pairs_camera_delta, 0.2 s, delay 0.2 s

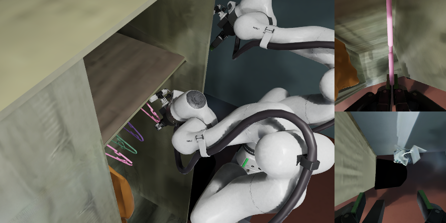R 222 -314 1463, -42 39 82, 54 -62 57, 90. L -25 56 1349, -36 28 89, 73 -51 46, 7. Camera 1373, 0 -68 -74

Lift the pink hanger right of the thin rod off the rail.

R: grip=+1 | L: position x=+17 y=-9 z=-23 rotation rx=+1.1 ry=-2.1 rz=-0.1 grip=-7
